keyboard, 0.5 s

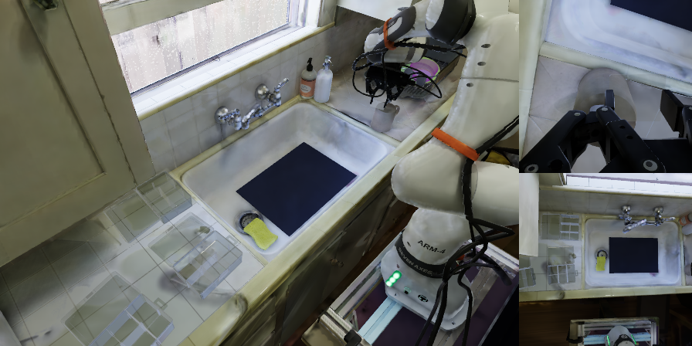R 457 733 1067, 0 100 1, -87 -1 49, 49. Camera 868, 0 73 69, 100 0 0

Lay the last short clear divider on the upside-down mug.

> d19 f3 w2 e1 x40
